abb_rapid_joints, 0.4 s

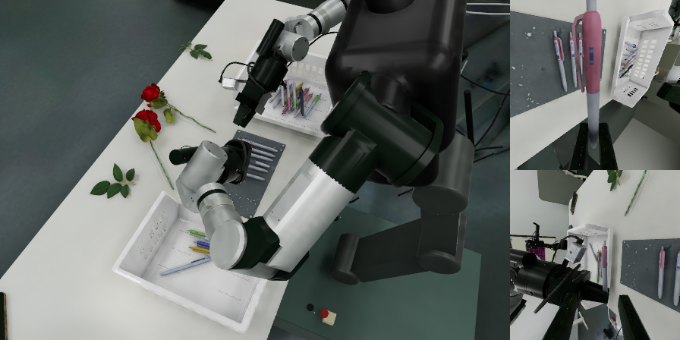R joints -38 -53 46 -117 -63 33 -30, 304 -2 234, 23 78 -57, -2 -59 -81, 46. L joints -40 53 -45 -98 97 55 65, 263 69 171, -15 -71 -69, 4 -70 71, 10. Camera 38 609 1007, 19 -52 -84, -94 -35 0
T_ROB_R: MoveAbsJ [-37.9,-52.8,46.4,-116.7,-62.9,33.1,-29.9], vmax, fine, tool0;
T_ROB_R: g_MoveTo 46.0;
T_ROB_L: MoveAbsJ [-40.5,52.6,-45.5,-97.7,96.6,54.8,65.3], vmax, fine, tool0;
T_ROB_L: g_MoveTo 9.6;

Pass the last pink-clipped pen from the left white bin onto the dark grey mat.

T_ROB_L: MoveAbsJ [-42.8,48.0,-41.8,-99.6,105.2,57.4,69.6], vmax, fine, tool0;
T_ROB_L: g_MoveTo 0.0;
